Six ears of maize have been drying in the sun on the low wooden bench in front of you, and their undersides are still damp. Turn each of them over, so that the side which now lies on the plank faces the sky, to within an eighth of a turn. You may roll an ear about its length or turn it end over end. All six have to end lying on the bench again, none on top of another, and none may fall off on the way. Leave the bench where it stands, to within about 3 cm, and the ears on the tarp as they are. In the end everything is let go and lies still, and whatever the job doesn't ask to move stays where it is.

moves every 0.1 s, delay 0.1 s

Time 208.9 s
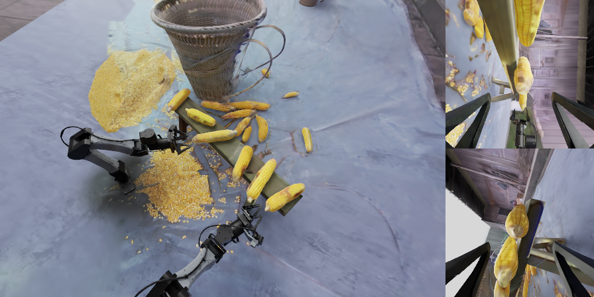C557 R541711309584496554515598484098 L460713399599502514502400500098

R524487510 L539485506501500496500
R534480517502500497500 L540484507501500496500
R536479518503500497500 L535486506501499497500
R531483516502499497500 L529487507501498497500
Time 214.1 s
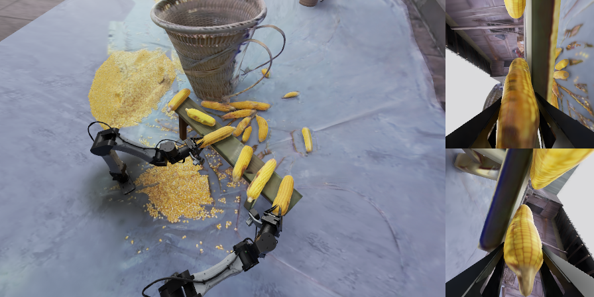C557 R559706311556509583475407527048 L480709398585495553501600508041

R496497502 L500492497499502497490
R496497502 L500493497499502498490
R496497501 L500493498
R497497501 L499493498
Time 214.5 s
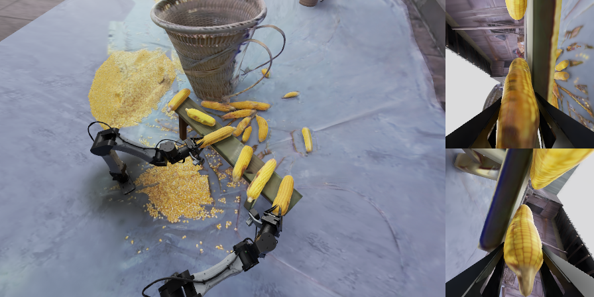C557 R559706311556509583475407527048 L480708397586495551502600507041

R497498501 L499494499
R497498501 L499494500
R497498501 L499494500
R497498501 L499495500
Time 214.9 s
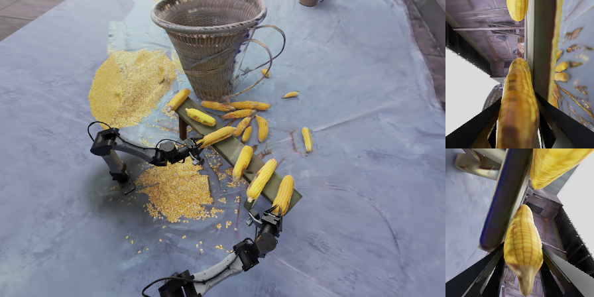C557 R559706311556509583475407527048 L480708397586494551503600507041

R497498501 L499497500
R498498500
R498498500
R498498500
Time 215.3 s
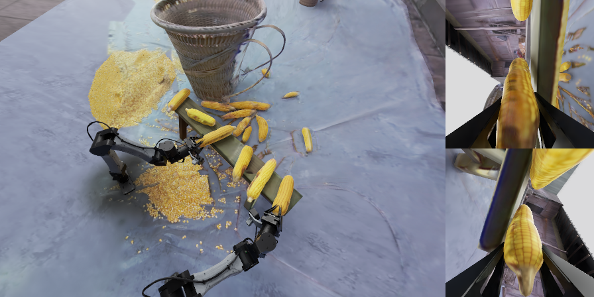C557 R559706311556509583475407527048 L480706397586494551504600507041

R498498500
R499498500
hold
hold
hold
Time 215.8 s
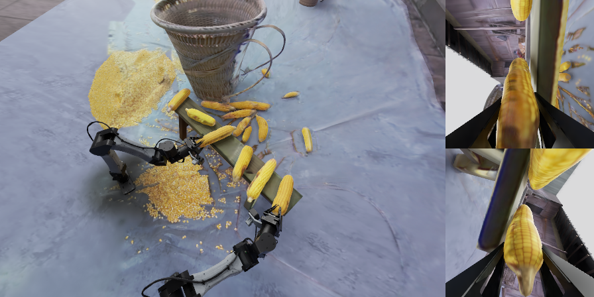C557 R559705311555509583475407527048 L480707397586494551504600507041

hold
R499505500503502499490 L500506500
R499509501505503498490 L500510500
R500513500504504500490 L501512500
R501515501503504502490 L501516500
R503513502501504502490 L501519500
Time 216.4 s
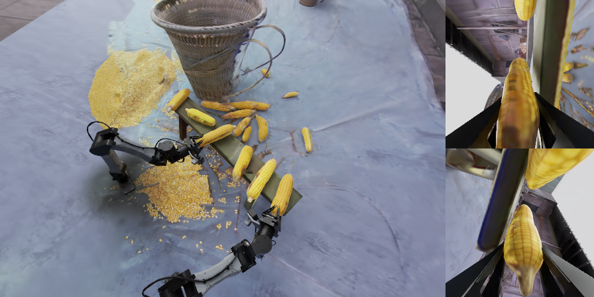C557 R557705311556502583471407522048 L480705397586491551506600507041

R504510501500503502490 L501520500500500503490
R505510501499503502490 L501522500500500504490
R505510501499503502490 L502523500500500504490
R505509501499503502490 L502524500500500505490
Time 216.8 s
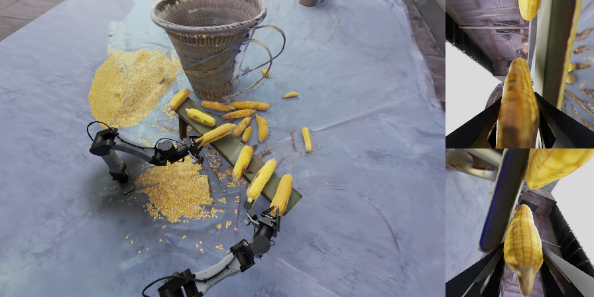C557 R557706311556501583471407521048 L480704397585490551508599507041

R505509501499503502490 L502524500500500505490
R504509501 L502525500500500506490
R504508502 L502521500500500505490
R503508502 L501512500
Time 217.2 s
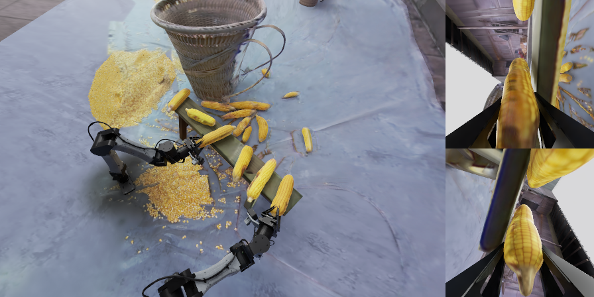C557 R557706310558501581472407522048 L480709397586493551505600507041

R502507502 L500504500
R502505501 L500503500
R501504501 L500503500
R501504501 L500502500
R501504501 L500502500
R501504501 L500502500
R501504501 L500502500
R501504501 L500502500
R501504500 L500502500
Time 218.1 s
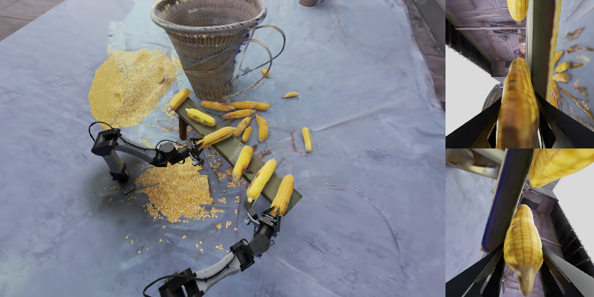C557 R558707311559501581472407522048 L480709397586493551505600507041

R501504500 L500502500
R501503501 L500502500
R501503500 L500502500
R501503500 L500502500
R501503500 L500502500
R501503500 L500502500
R501503500 L500502500
R501503501 L500502500
R501502500 L500502500
R500502500
R500502500
R500502500
R500502500
R500502500
R500502500500500501530 L501502500500500500530
R501502500500500501530 L501502500500500500530
R496501493500500500540 L493502496500500501540
R488490485502500497519 L485502491500500501526
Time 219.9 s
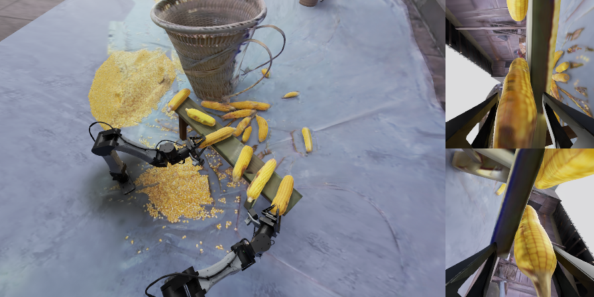C557 R559710311558504581475406523081 L480710397586493551504600507074

R477489474502499497510 L473499483500500499517
R469485463502500497500 L462488477500500496505
R455479475505499496500 L460477490490504498500
R442480494507497497500 L463474509481507502500
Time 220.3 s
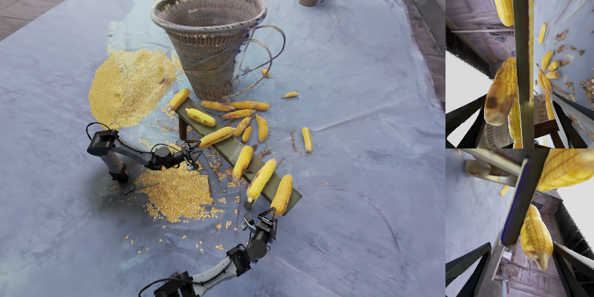C557 R552711303559505580476406524095 L471717392587501549496600505095

R435486514508496500500 L475464535468510503495
R433488525509497502500 L487460551459513503495
R446488521509500501500 L501450554454514503494
R458488514508503501500 L506442548453515503500
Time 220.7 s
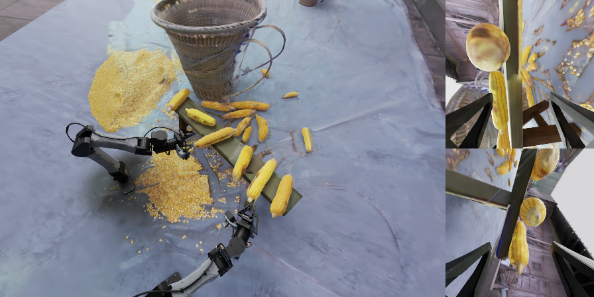C557 R532710312552502586476404517095 L461717409583533544476594475090

R479490501506505500500 L510444543455514507495
R491489494505505499500 L512458544458512513500
R498489490504505499500 L513464538467510512500
R496489491504503498500 L513465534477507508500
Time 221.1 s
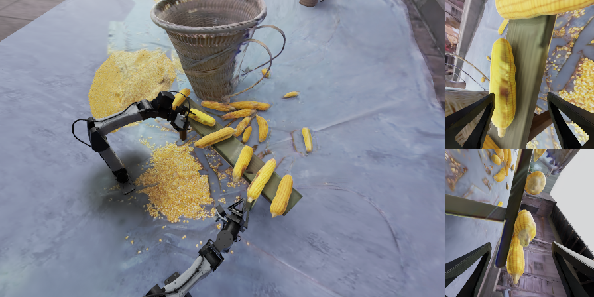C557 R525710316553502585479403515095 L460706432569571513456556430084

R495489492504502498500 L511469516489507500500
R494489493504501497500 L511475505499506494500
R495490495503501498500 L504481495502506494500
R497495497 L502483493502505495500
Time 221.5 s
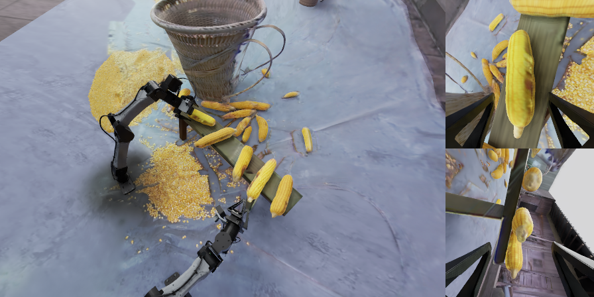C557 R524708314555498584477403512095 L462702438567574504453546425084

R499499499 L501488494502504496500
L501488495502504497500
R500502500 L500489496502503497500
L500491497502502498500
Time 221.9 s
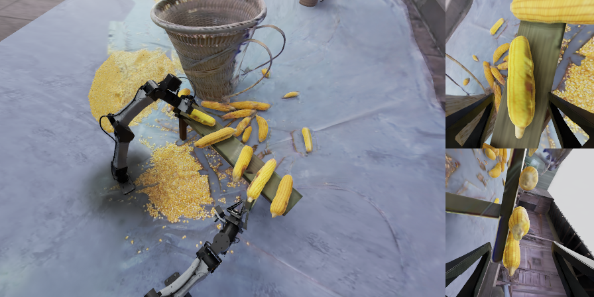C557 R524707314555497583477403512095 L463699437569572502452548426084

L500498499
L500498499
L500498499
hold
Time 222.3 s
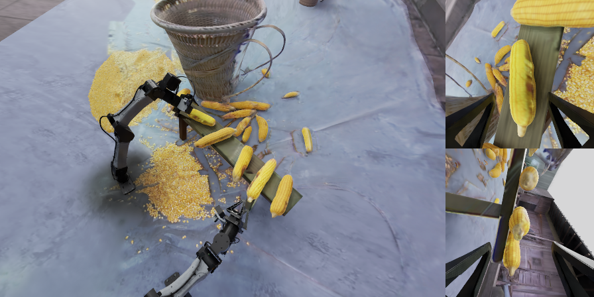C557 R524707314555497583477403512095 L463699436570572502452549427084

hold
R504501506
R507501512
R514500523 L504505501494503497500
R520494530 L509510502487505494500
R524484533503501497500 L515520503484505496493
R525482533504501496500 L520532505483504499493
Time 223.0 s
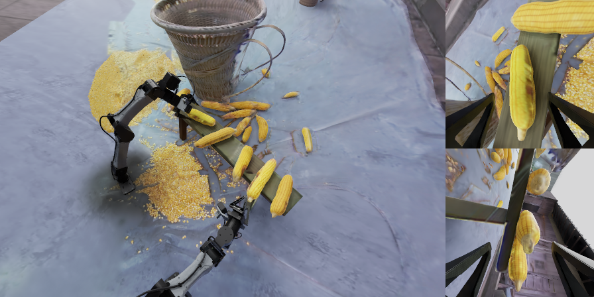C557 R527712320554502584480403515095 L464698436572569496451547426082

R522484529504501497500 L519534503485502503494
R519486525503501497500 L515528501487500504500
R514487518503501497500 L510517501491499502500
R511486514503501497500 L508511500494499501500
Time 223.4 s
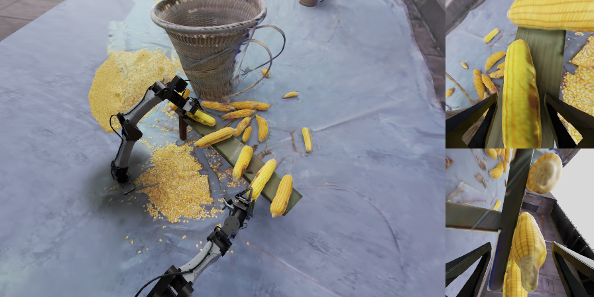C557 R533711329555500584479403514095 L469708437570570485448536422075

R508487509502500498490 L505508499495499501500
R507487507502500498490 L505509500496499501500
R506488506502500498495 L504510499495499502500
R505490505 L504511499496500502500
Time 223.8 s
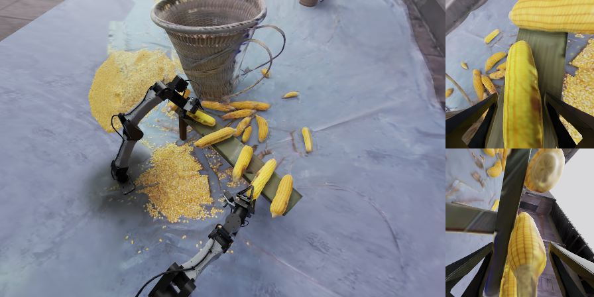C557 R534710330555499584479403513086 L470707437571569485449536422075

R505491505 L504511500496500502500
R505491505 L504511500496500502500
R504493504501500498460 L503509500497499501460
R503497502501500499460 L501504499498499501460
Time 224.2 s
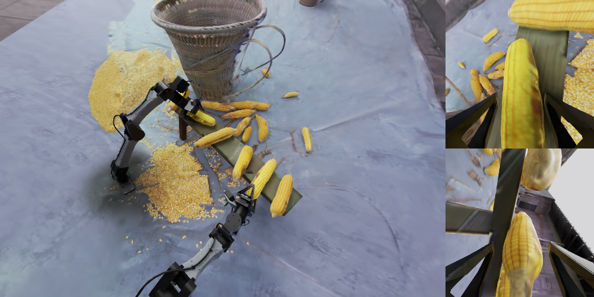C557 R535708331555498584478403512075 L470709437570569483448533421066

R502499501500500499460 L500501499499499501460
R501499501500500499460 L499501499500500501460
R501499501500500499460 L499500500500500501460
R501499500500500499460
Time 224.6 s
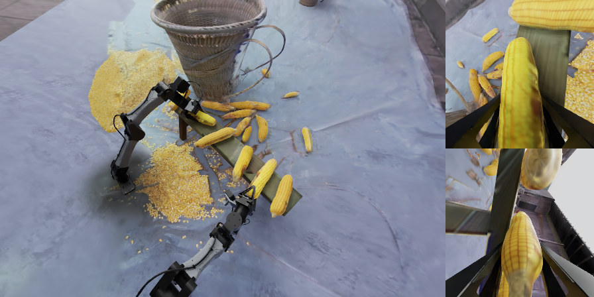C557 R535708332555498584478403512052 L471709437570569483448532421056

R500495500 L499496500
R500491500 L499493500
R500487500508500511490 L499489500501491499490
R500484499517501522490 L499485499501483498490
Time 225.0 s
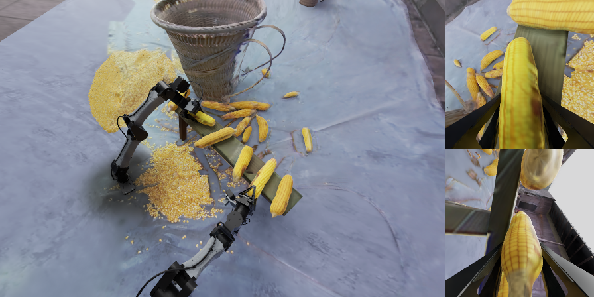C557 R535707332555498584479403512052 L470709437569570483449531420056

R499482499530501539490 L492483495500470499490
R498480499539502551490 L488481491499461500490
R497478500546502559490 L486481491498454500490
R496478500550501563490 L485480493498451499490
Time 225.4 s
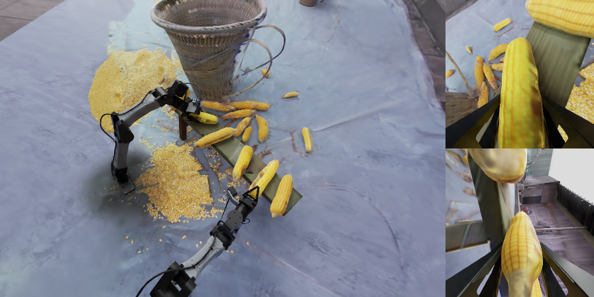C557 R537707332559500581515402489052 L471709436571570502472531409056

R495478500553501564490 L484480497499449498490
R493478500555500564490 L483481500500447497490
R492478500557500564490 L481483503501446496490
R491479501558499563490 L479485506502445496490
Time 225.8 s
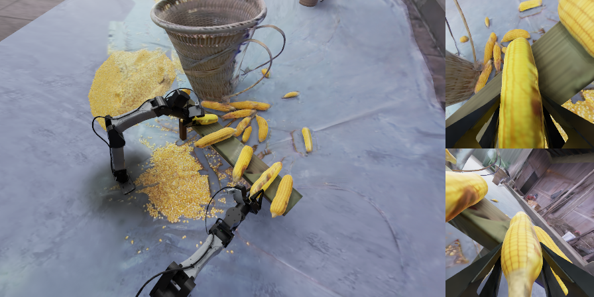C557 R538706332565501576563443447052 L471709431561573531514529405056

R491480501559499563490 L478488508503451496490
R490481502559498562490 L481489512504456496490
R491482502560498561490 L490490517506469496490
R491482502561499561490 L491490518506479496490
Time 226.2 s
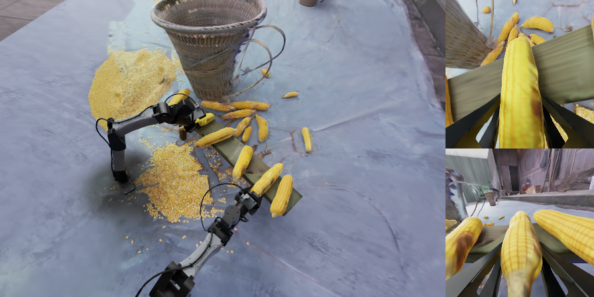C557 R539705331570503572568531433052 L468709427543574552552527419056

R491485503561499560490 L490490519507486498490
R492486503562499560490 L490490518507490499490
R492488503555499551490 L492489516507492500490
R493491503548499543490 L492490515507494500490
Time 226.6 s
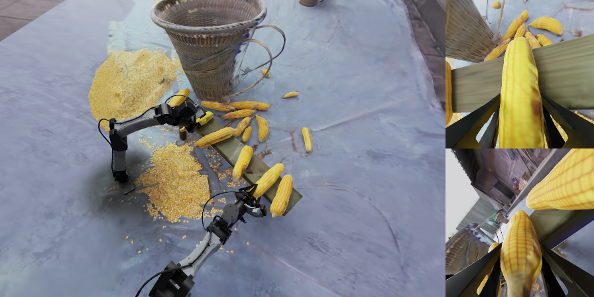C557 R539706331571504570528590466052 L467709428540573555558527423056

R494491502533498528490 L494489513506495499490
R494491502520498516490 L495490510504496499490
R493490501511498507490 L497491506503498498490
R493490502507498503490 L500492503
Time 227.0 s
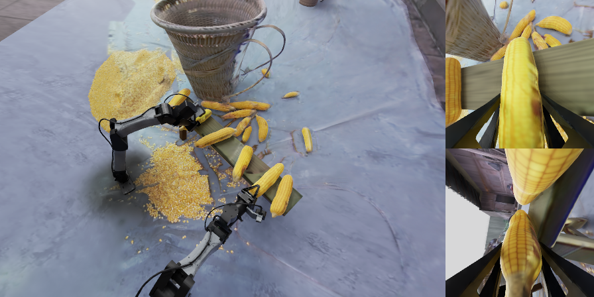C557 R539706331572503569507599488052 L465708431536571560561531427056

R493490502505498501490 L501494500
R493490502504497500490 L500495499
R493491501503498499490 L500496499
R496491500502498498490 L500496499
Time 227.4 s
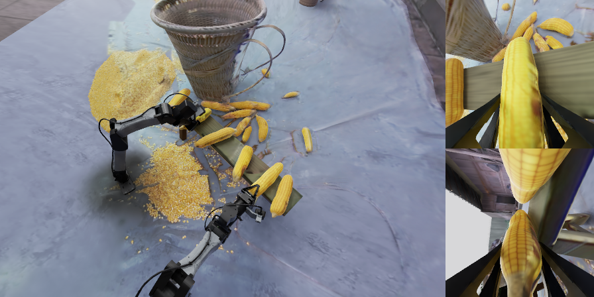C557 R538706332571503571503600492052 L465708432536570561562531428056

R498491498 L499496499
R499492497 L499497499
R500492496 L499497499
R500492496 L499497499
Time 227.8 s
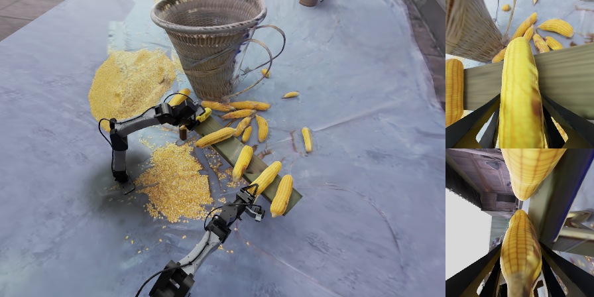C557 R537705333570503571504600493052 L466708432537570561562531428056

R500494496 L498497499
R500494496 L499497499
R500495497 L499497498
R499497498 L499497498
